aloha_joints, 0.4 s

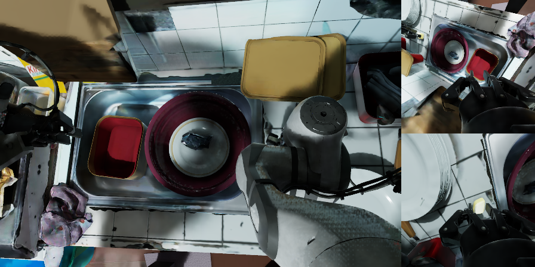R joints 33 17 -26 -138 15 152 16, 488 -259 143, -1 -1 -100, 38 92 -1, 47. L joints -89 25 99 -129 -48 111 14, 501 276 320, 0 -33 -94, -35 89 -31, 37. Camera 358 -130 916, 24 15 -96, 2 -99 -14
[-1.554, 0.437, 1.730, -2.248, -0.834, 1.940, 0.243, 0.41, 0.584, 0.293, -0.459, -2.414, 0.260, 2.651, 0.281, 0.53]

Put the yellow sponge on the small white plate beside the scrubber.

[-1.554, 0.437, 1.730, -2.248, -0.834, 1.940, 0.243, 0.41, 0.552, 0.355, -0.417, -2.388, 0.329, 2.693, 0.246, 0.09]
